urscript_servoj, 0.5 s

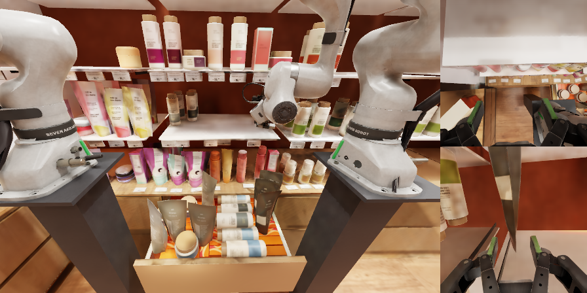R joints 99 14 -26 -162 -98 100 -2, 346 -241 714, 99 -12 -5, 12 99 2, 56. L joints 27 -86 32 -157 15 97 39, 137 683 956, 49 -1 -87, 1 -100 2, 91. Camera -427 -3 851, 89 -3 -46, -2 -100 1
servoj([1.7240, 0.2379, -0.4532, -2.8217, -1.7190, 1.7469, -0.0333]) # right
rq_move(97) # right
servoj([0.4655, -1.5060, 0.5641, -2.7397, 0.2653, 1.6935, 0.6732]) # left
rq_move(0) # left

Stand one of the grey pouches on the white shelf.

servoj([1.8814, 0.1289, -0.2952, -2.8875, -1.4301, 1.6533, -0.0865]) # right
rq_move(98) # right
